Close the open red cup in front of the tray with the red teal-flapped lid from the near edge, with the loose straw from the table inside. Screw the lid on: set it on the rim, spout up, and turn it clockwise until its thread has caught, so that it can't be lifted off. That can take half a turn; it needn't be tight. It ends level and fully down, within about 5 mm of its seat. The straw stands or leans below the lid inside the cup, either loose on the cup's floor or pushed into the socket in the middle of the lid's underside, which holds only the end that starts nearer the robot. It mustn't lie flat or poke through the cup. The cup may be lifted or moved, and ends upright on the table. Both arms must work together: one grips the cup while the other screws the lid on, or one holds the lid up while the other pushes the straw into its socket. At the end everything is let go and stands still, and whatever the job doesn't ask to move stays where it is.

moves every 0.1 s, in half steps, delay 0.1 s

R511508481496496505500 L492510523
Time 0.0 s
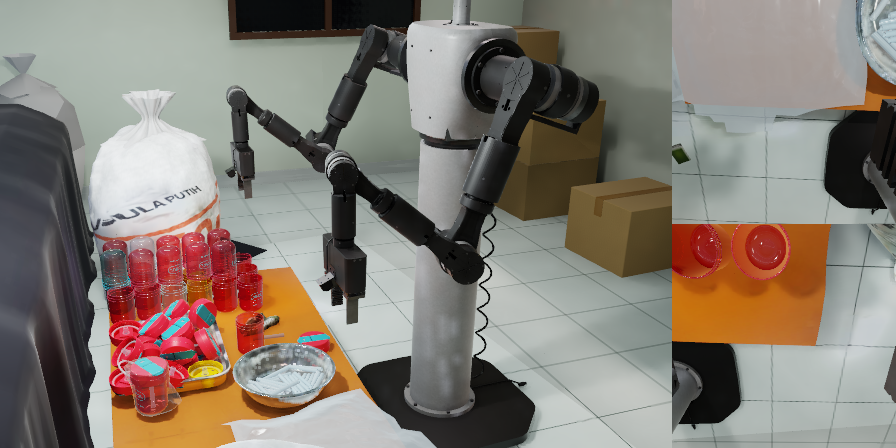C520 R432672788503600502467499594080e492651817 L506672583501600500466500594080e569652606

R523514461491492507500 L483516545
R540524436486490514500 L473528580
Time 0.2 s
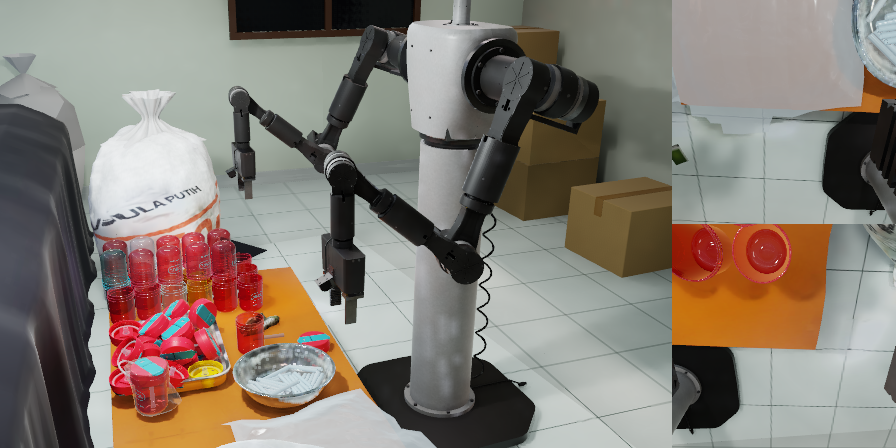C520 R433674785499600499465500594080e496653817 L505674587501600500466500594080e569653608

R551532419482486519500 L465536602
R563540408480482518494e548520584 L461542613
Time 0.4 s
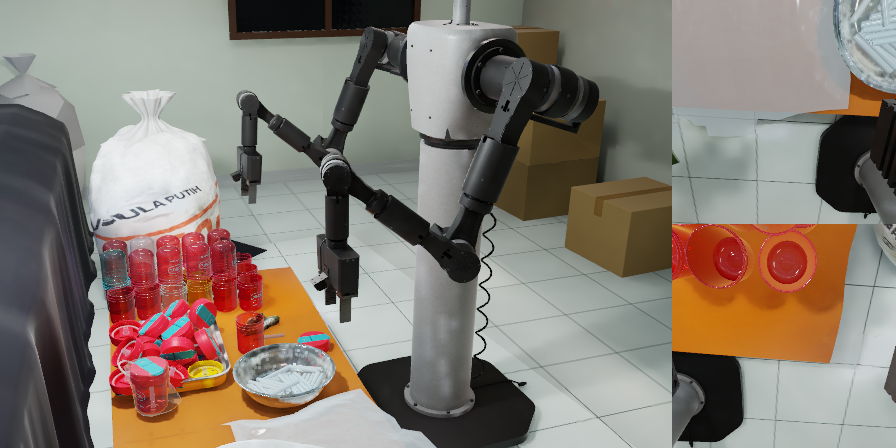C520 R438676777491599493461503592080e502656818 L501678597501600500465500594080e568654614

R564540406480484518494e448438728 L462544616
R560544428489480524494 L461544618
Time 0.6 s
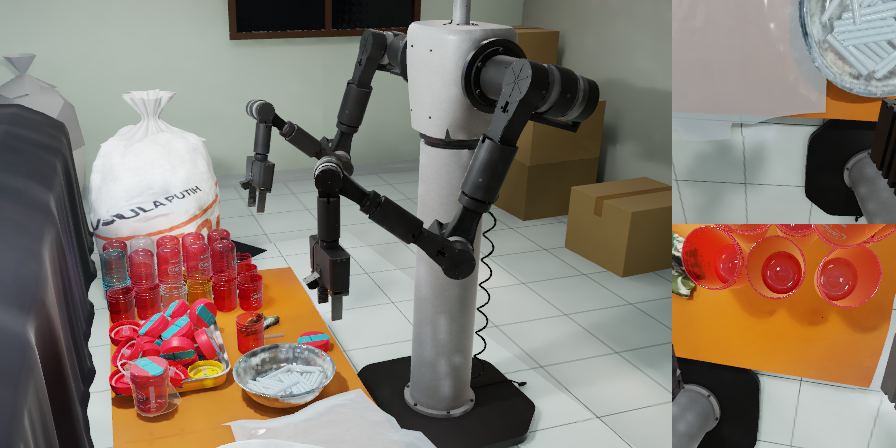C520 R445680761485597480457512589075e500652834 L497682609501600500465500594080e568655621

R558546447495478526500 L460544620e496502541
R557542438492480527495 L461542618e492500527
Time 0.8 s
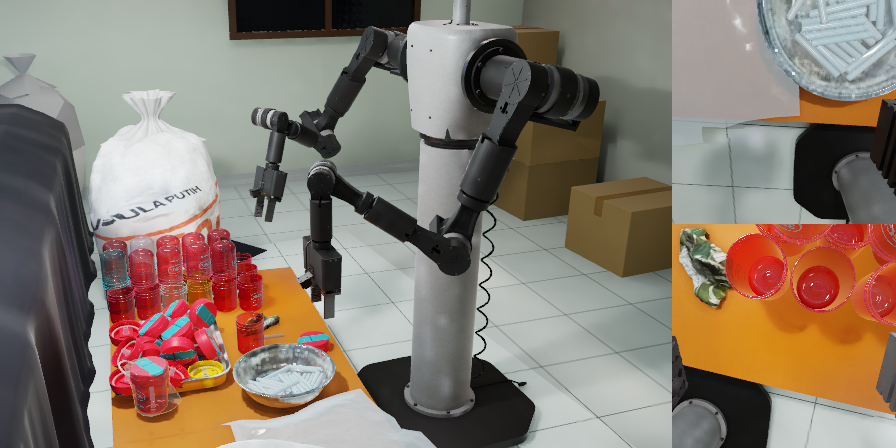C520 R451685755478594475450511586072e489640851 L492687622501600501465499594080e567655626

R553536426490482526500 L462542610
R555534414486482527495 L461542613
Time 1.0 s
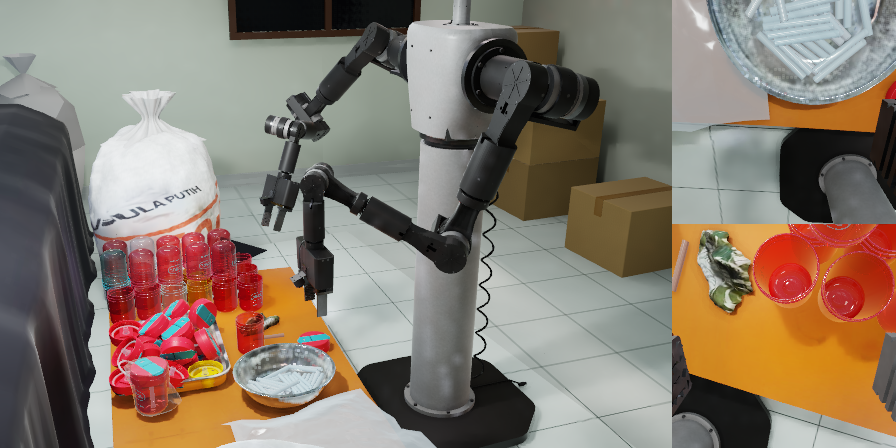C520 R456689747470590470444509583070e483633855 L488692632501600500465500594080e566655630

R562536408484482526500e513530460 L462540616499502502500e478488526
R563536408488484527500 L462538610e474486512
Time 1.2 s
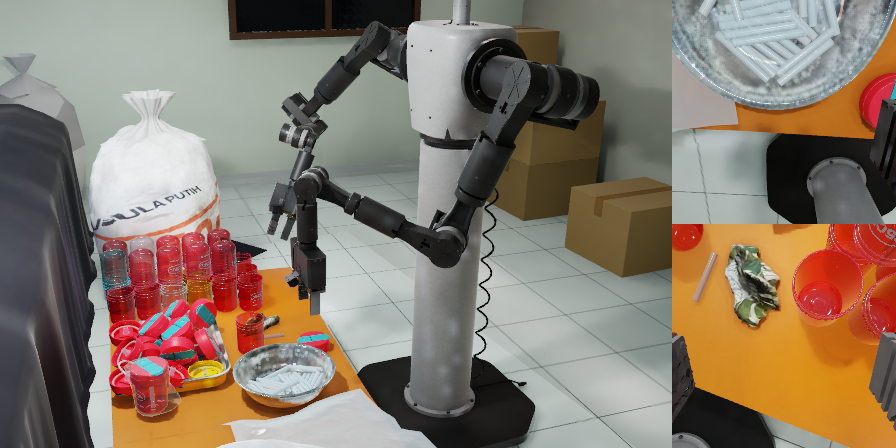C520 R461691737462584462438508578067e484635851 L484697646501600502465499594080e564654634

R567538405487486525500 L466536594
R568538408487486523494 L473524573
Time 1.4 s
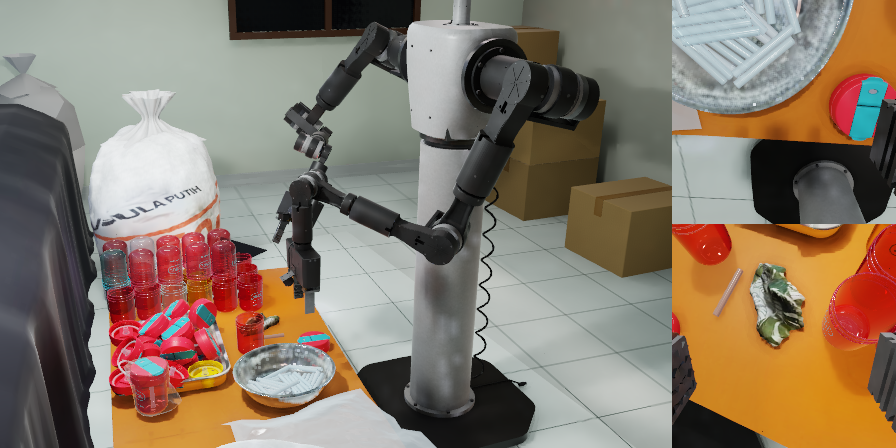C520 R467695728456578456434505575067e489642846 L481702655501600501465500594080e561652636

R562536418490488522494 L480512554e474484495
R548528439492492516500e537534458 L488504526e478488466
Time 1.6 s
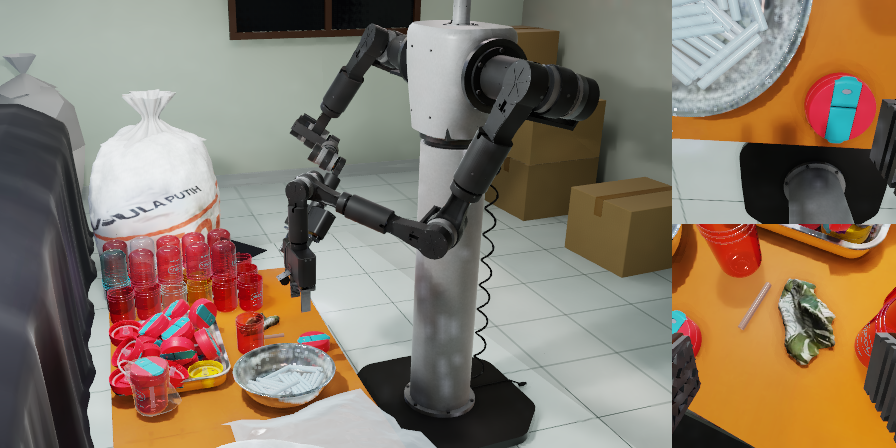C520 R473699719451572451431502572062e495647841 L479704662501600502465498594080e559651637

R535520457494494511500e518518468 L493498495
R515508478498496506500 L496496492
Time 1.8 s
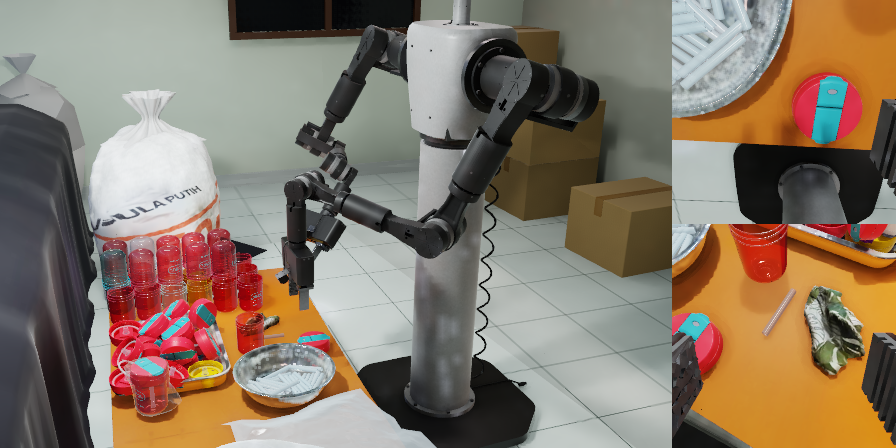C520 R477701715449568448429501570062e498650838 L479704662501600501466499594080e558650635

R503502492 L498496499e497498486
L498496499e496498488
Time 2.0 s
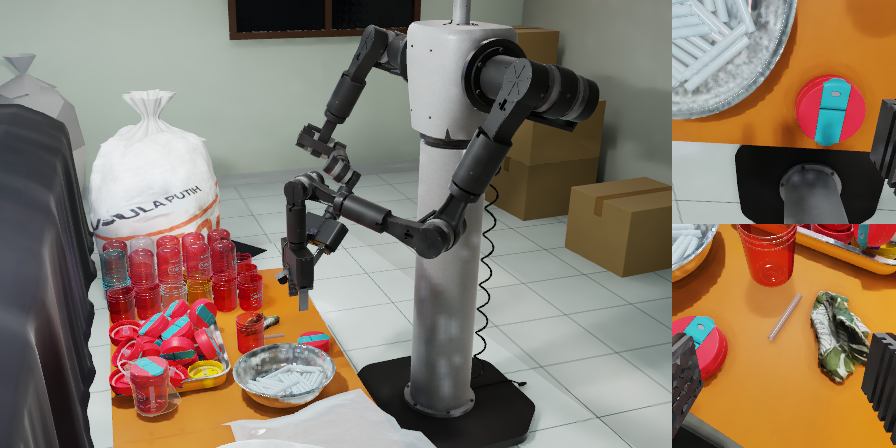C520 R477701714449568447429501570062e498650838 L479704662501600501466500594080e557650633

L498496495
hold
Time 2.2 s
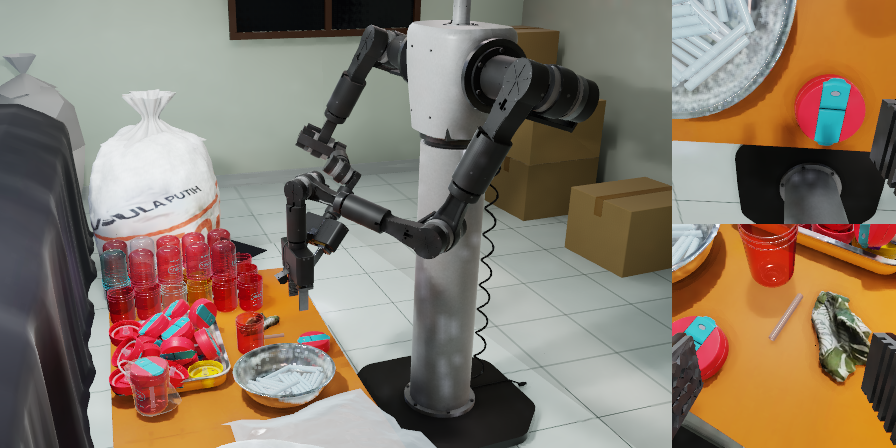C520 R477701714449568447429501570062e498650837 L479704662501600500466500594080e557650633

hold
hold
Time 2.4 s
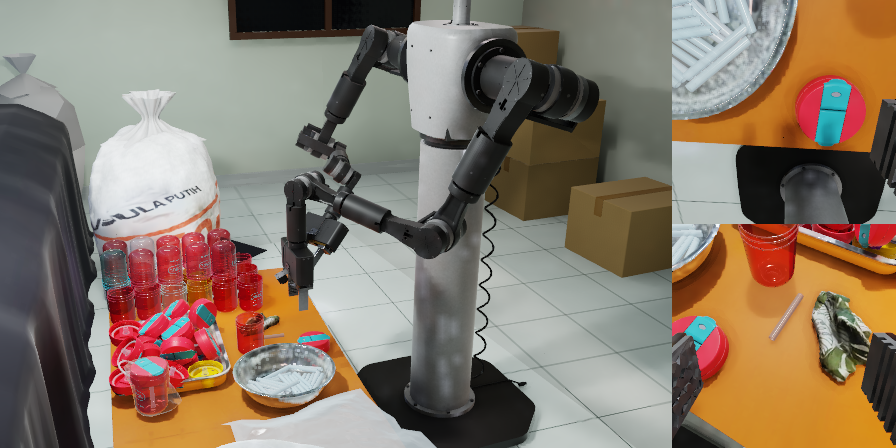C520 R477701714449568447429501570062e498650837 L478704662500600500466500594080e557650633

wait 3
L502522513
L502544524500498500500
L506574541500496500500e501500498
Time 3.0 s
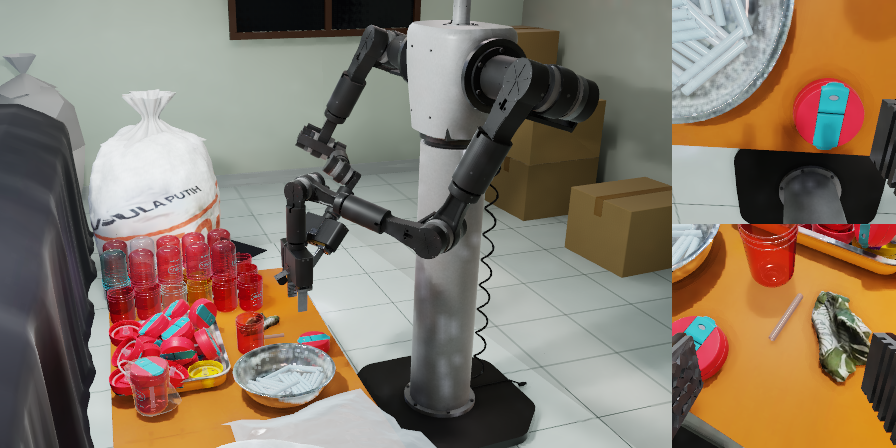C520 R477701714449568447429501570062e498650837 L478708663500600500465500594080e557650633

L506594553500494500500e496498501
L508600548499496497500
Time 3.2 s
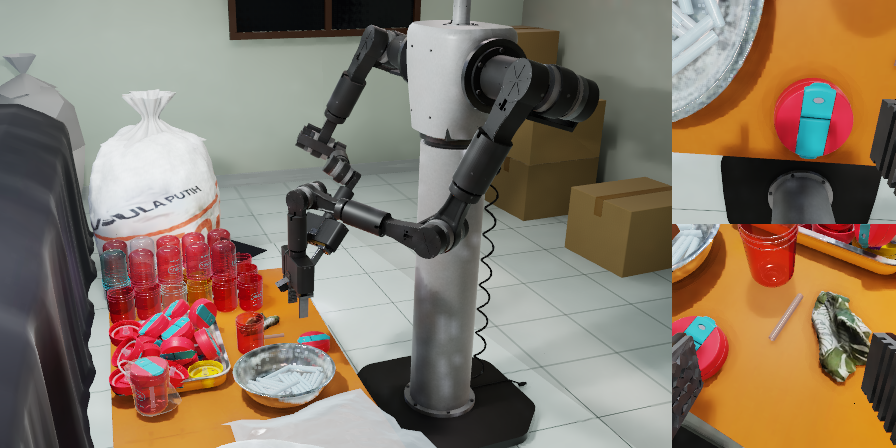C520 R477701714449568447429501570062e498650837 L478718670499600501463499593080e557650634

L507596550499496497500
L506570541
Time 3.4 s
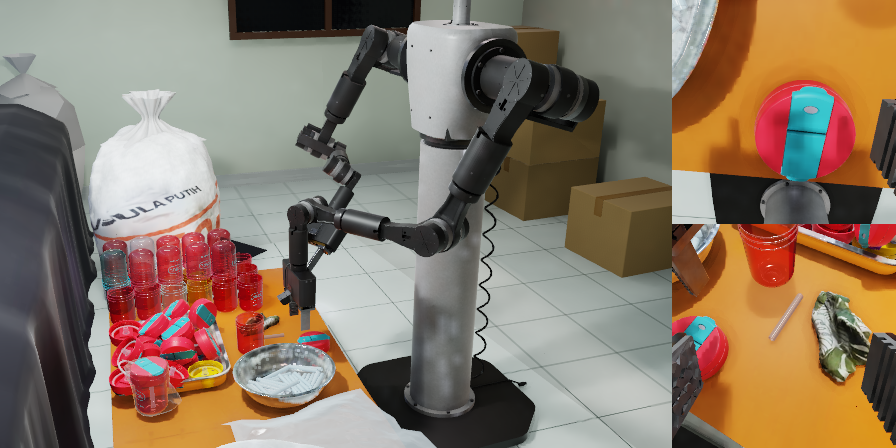C520 R477701714449568447429501570062e498650837 L479728674500600500461500592080e557649637

L507546528501498498500e487492506
L503522514e489494494
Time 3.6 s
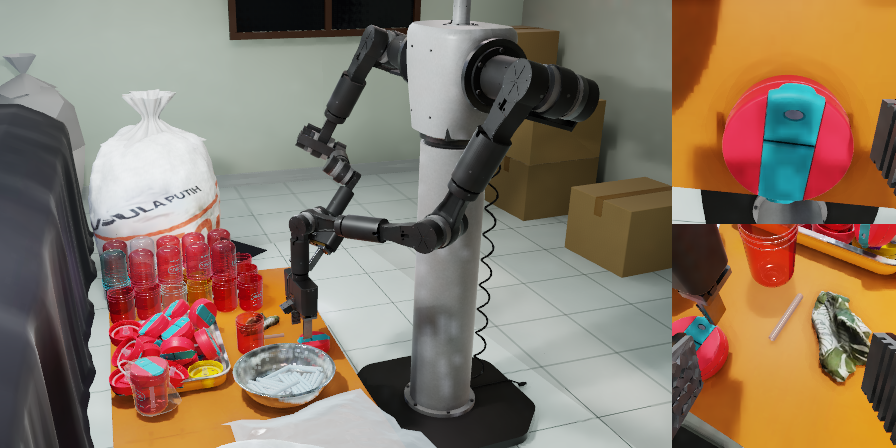C520 R477701714449568447429501570062e498650837 L480733679500600501460499592080e556648639

hold
hold
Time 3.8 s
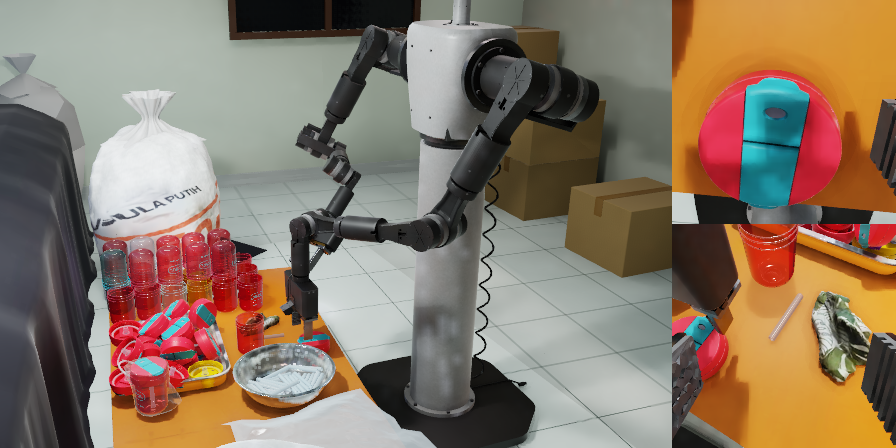C520 R477701714449568447429501570062e498650837 L480733679501600501460499592080e555648638

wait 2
L501522498
L503546499
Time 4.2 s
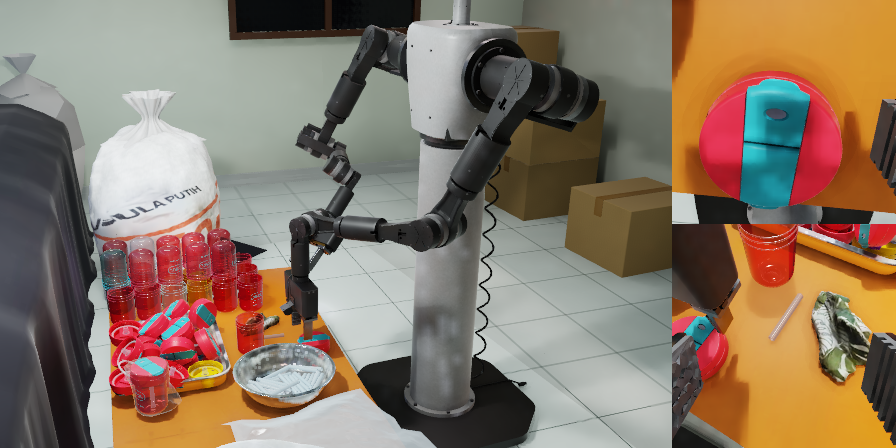C520 R477701714449568447429501570062e498650837 L479735678500600501460499592080e555648639

L508552501
L511548504
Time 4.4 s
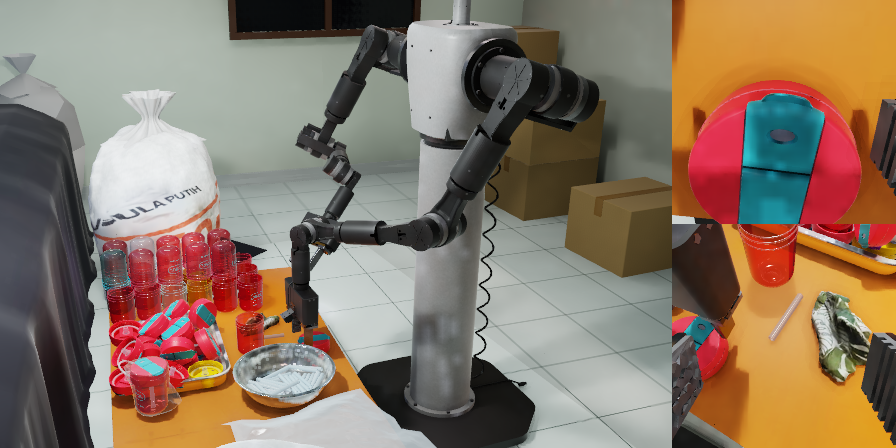C520 R477701714449568447429501570062e498650837 L480741678500600501460500592080e555648639

L521530508
L527512512
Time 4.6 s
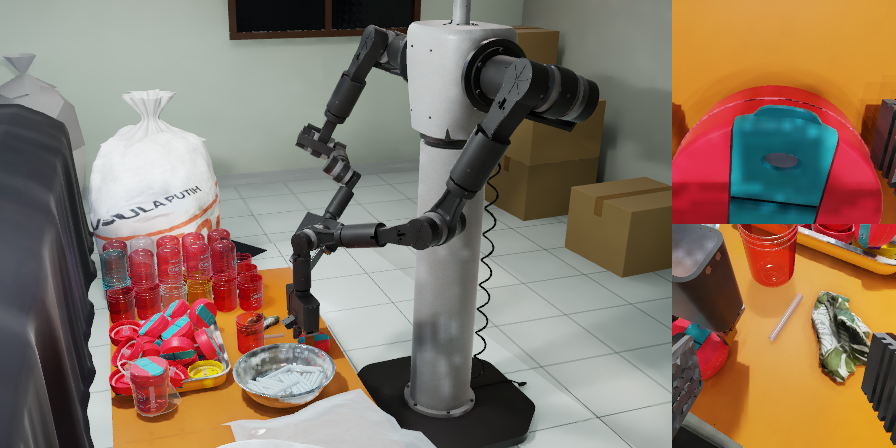C520 R477701714449568447429501570062e498650837 L482744678501600500460500592080e555648640

L518504509
L508504503
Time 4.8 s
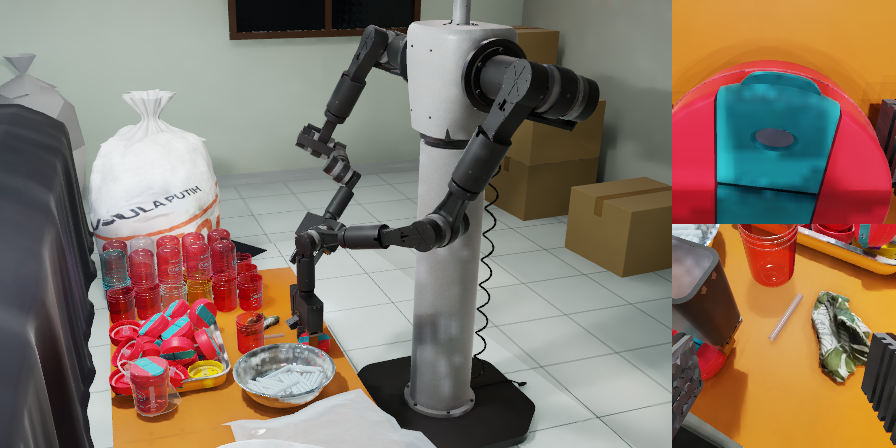C520 R477701714449568447429501570062e498650837 L484745680501600501460499592080e557649640

L502502501500500500484
L502500501500500500484
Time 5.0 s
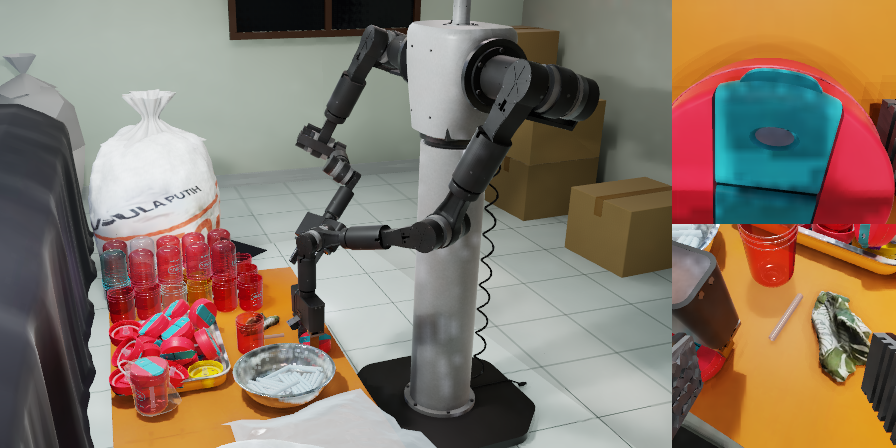C520 R477701714449568447429501570062e498650837 L484745680501600501460500592080e557649640

L500500500500500500486
L500500500500500500486
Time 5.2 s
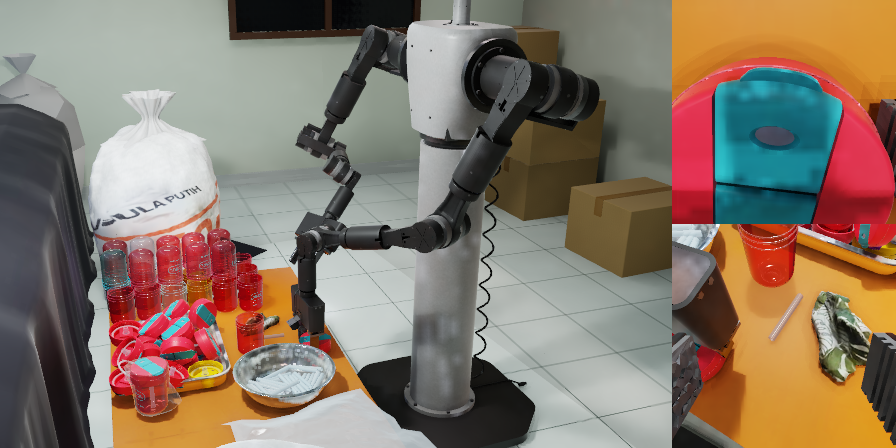C520 R477701714449568447429501570062e498650837 L484745680500600501460499592079e557649640

L500500500500500500486
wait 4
L500478500
L500456500
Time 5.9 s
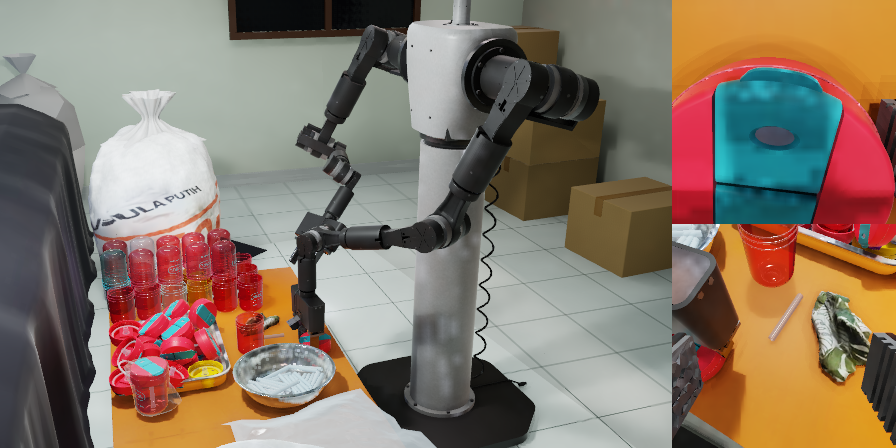C520 R477701714449568447429501570062e498650837 L484743679501600500460500592079e557650640

L500426500
L504404495499498502490
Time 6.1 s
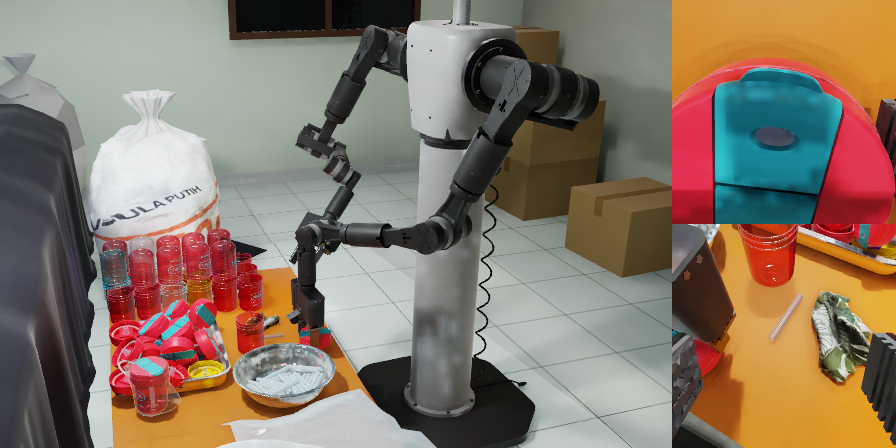C520 R477701714449568447429501570062e498650837 L484736679501600500460500592079e558650638

R493518489503510497492e493502472 L515402478501488503490
R485534477505518493492e503510446 L528408459502482501490
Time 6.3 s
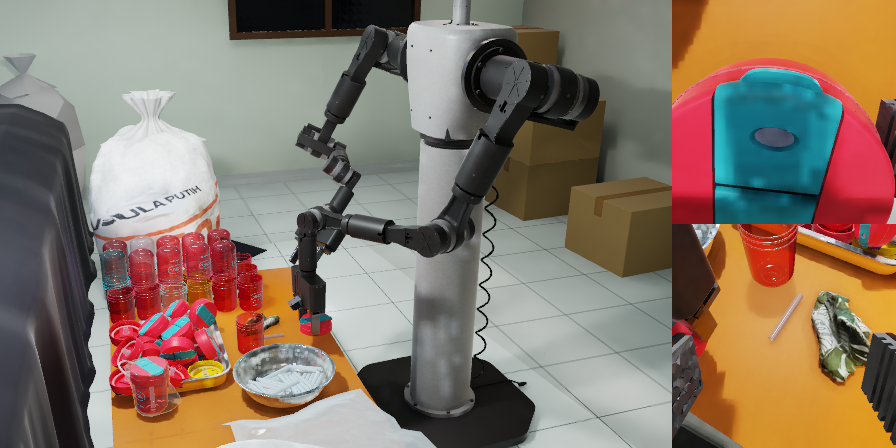C520 R476703714448570450431501573057e498650835 L486725678500600500457500590079e561652636

R478550456503528491485 L542432439500474500490
R472568447506540489487 L550450427499468502490
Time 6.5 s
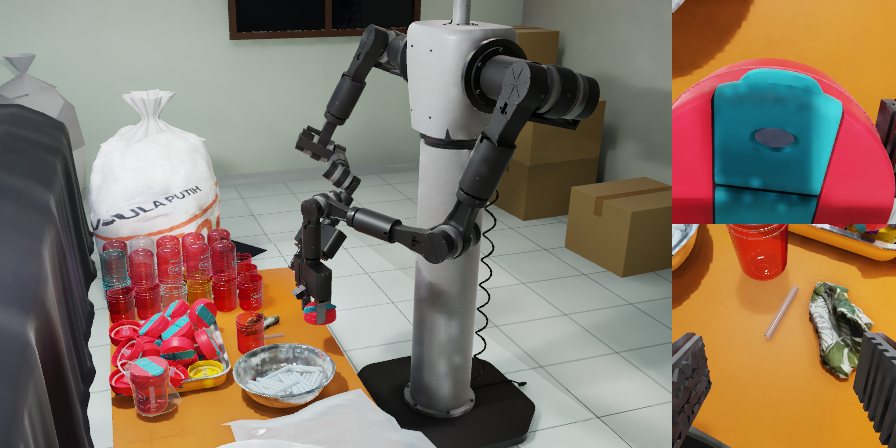C520 R473708710445572457439501579048e501653827 L489717672500600500449500586079e565655632

R476578438506544489482 L553464426500468500490e555526450
R477578434503546491486 L550470433502470501490e548522451
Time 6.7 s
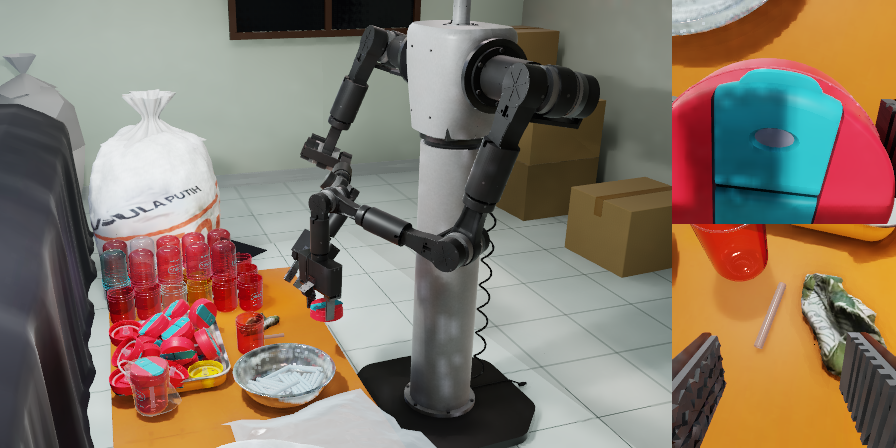C520 R469717705441574468453501588036e507656814 L495713664500600500438500579079e570657628

R479578441503540492486 L534478447500480500490
R481578448501532496490 L526486465500488500490
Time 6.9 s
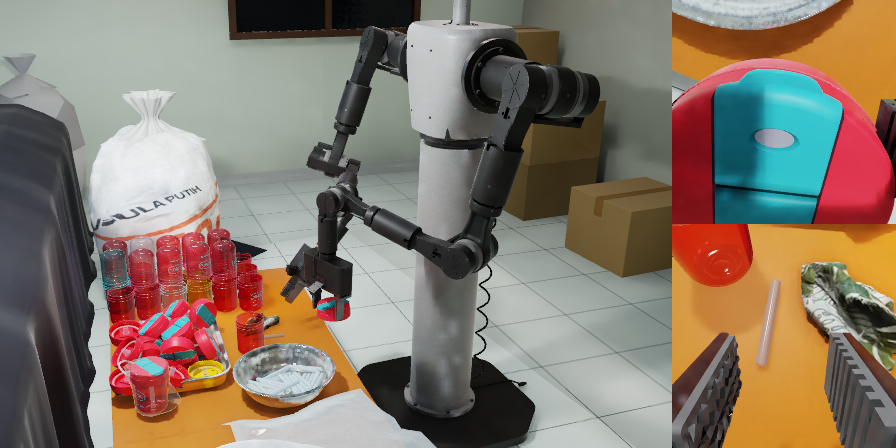C520 R466725700439576479467500594027e512657801 L499710658500600500432500573079e574659624

R484562469501518498495 L513494483500494500490
R494548483 L503500497
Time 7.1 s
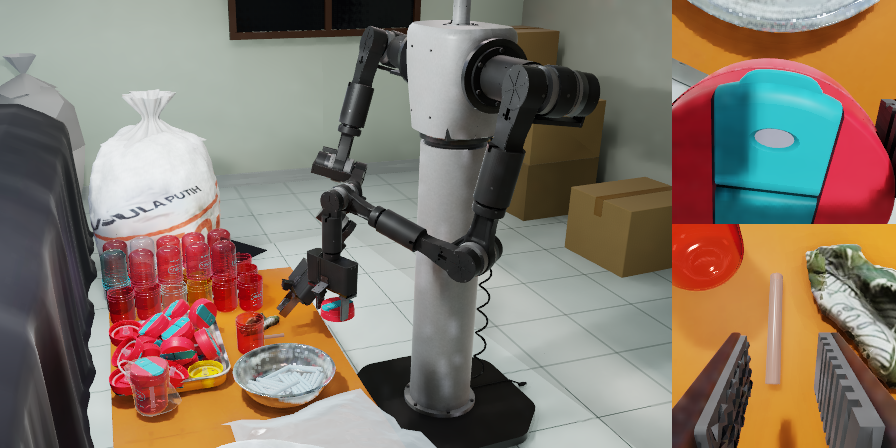C520 R465732696438577483474501597024e516656793 L500709656500600501430499572079e576660623

R496524494
R498508499
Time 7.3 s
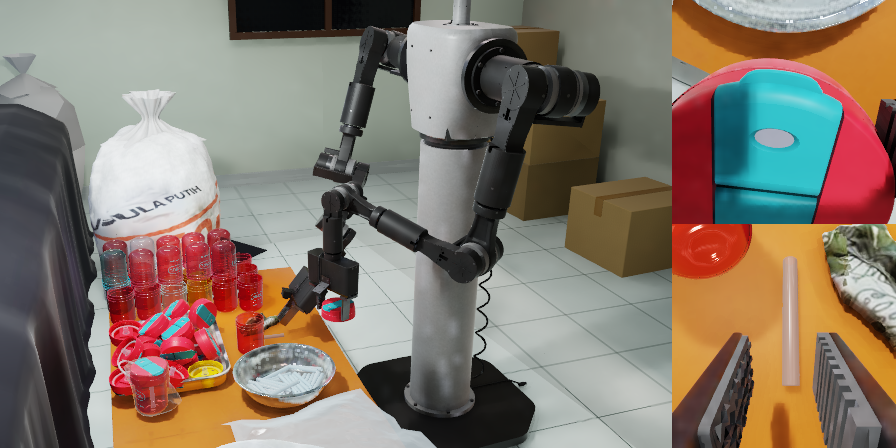C520 R464736696438577484475500597023e516656791 L500709656500600501430500572079e576660623

hold
hold
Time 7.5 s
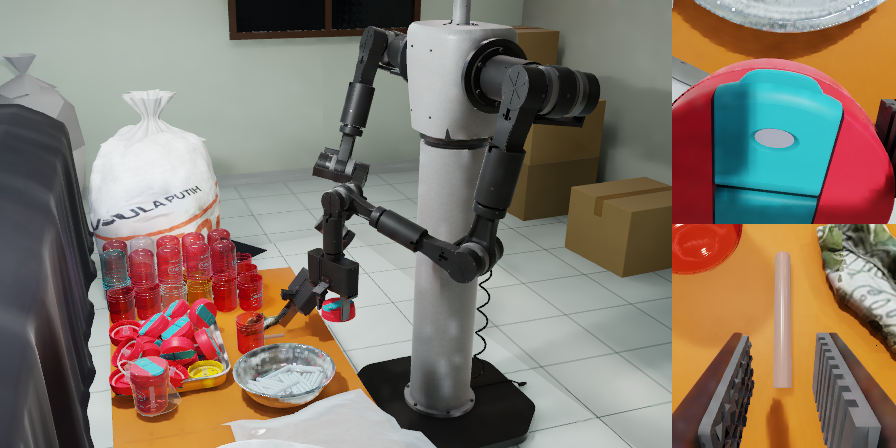C520 R464736696438577484475500597023e516656791 L500709656500600501430500572079e576660623

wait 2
R494516498
R491530497
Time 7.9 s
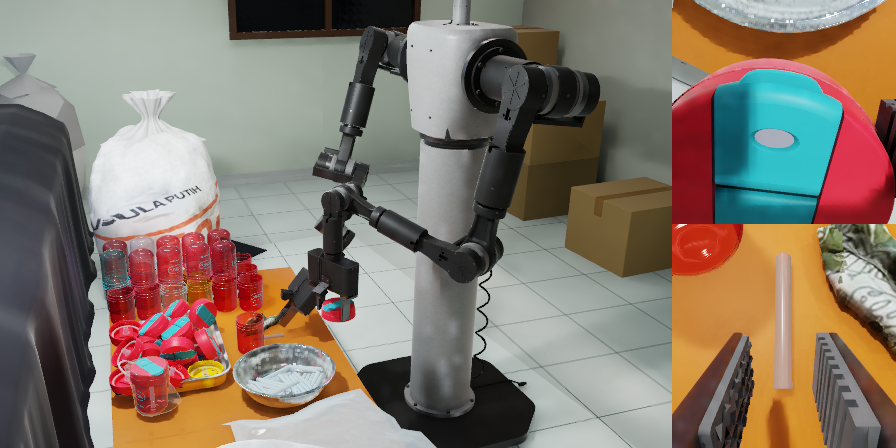C520 R463737696438577483475500597023e516656790 L500709656500600501430500572079e576660623

R490532498
R490530498
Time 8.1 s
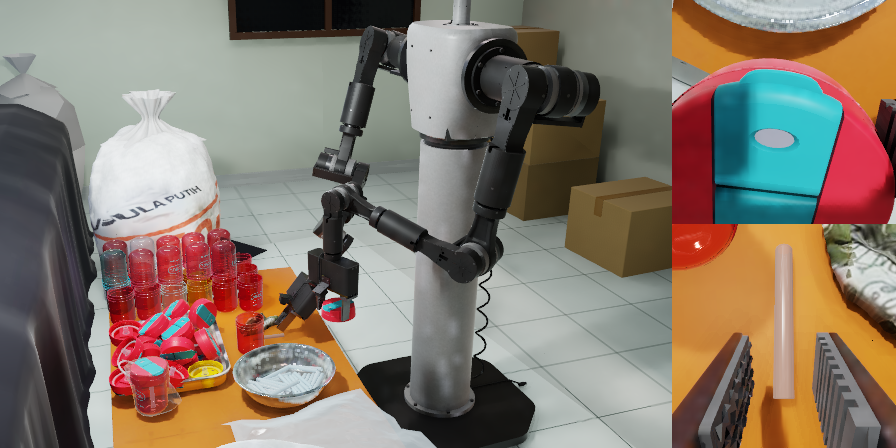C520 R462741695438577484475500597023e516655788 L500709656500600501430500572079e576660623

R494516500
R498504499
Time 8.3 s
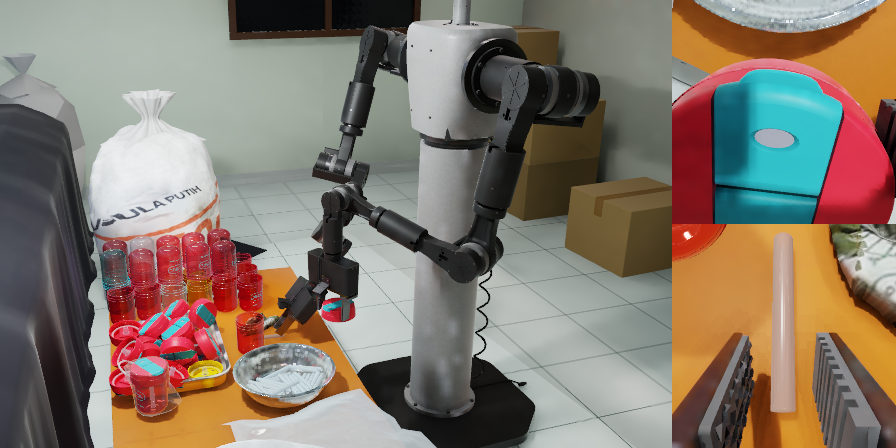C520 R462743696438577484475500597023e516655787 L500709656500600501430500572079e576660623

hold
hold
